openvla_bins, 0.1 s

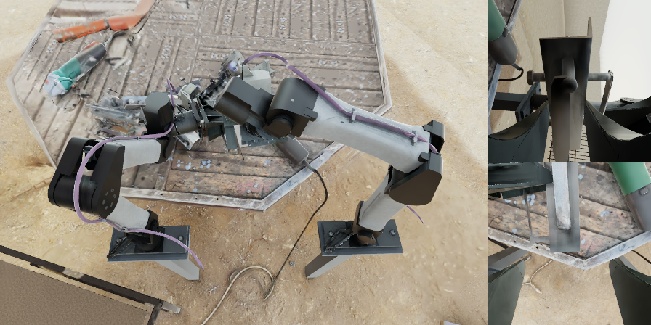R 15 -63 707, -19 -16 97, 97 -15 16, 87. L -40 -111 808, 93 -28 24, 8 -48 -87, 34. Camera 862, -2 -46 -89

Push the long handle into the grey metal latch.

128 128 128 128 127 128 255 128 128 128 128 128 128 0
